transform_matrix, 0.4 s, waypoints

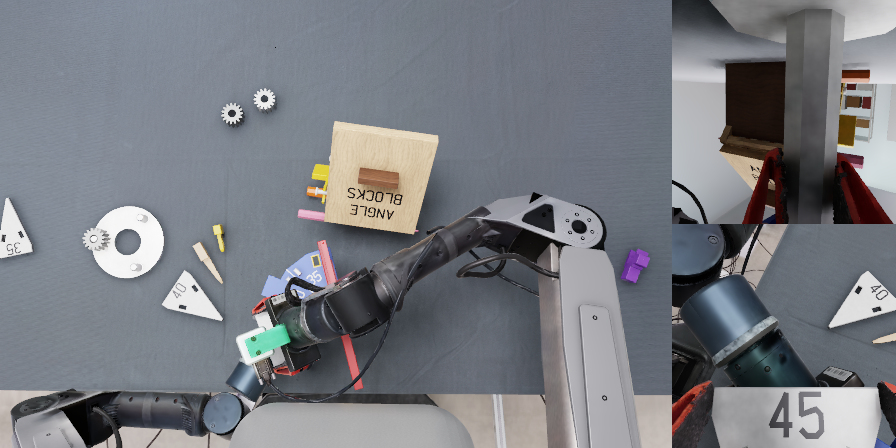R 198 112 175, -24 60 -77, 93 36 -1, 85. L 266 68 80, 81 -50 -30, 52 85 -2, 24. Camera 279 0 995, 11 1 -99, -2 -100 -1
right matrix: -0.264 0.934 -0.239 0.198 0.719 0.356 0.597 0.112 0.643 -0.014 -0.766 0.175; gripper: 0.085
left matrix: -0.267 0.522 0.810 0.266 0.147 0.853 -0.501 0.068 -0.952 -0.015 -0.305 0.080; gripper: 0.024

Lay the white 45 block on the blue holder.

right matrix: -0.259 0.937 -0.236 0.199 0.721 0.350 0.598 0.112 0.643 -0.015 -0.766 0.170; gripper: 0.044
left matrix: -0.282 0.522 0.805 0.264 0.149 0.852 -0.501 0.068 -0.948 -0.022 -0.318 0.078; gripper: 0.000
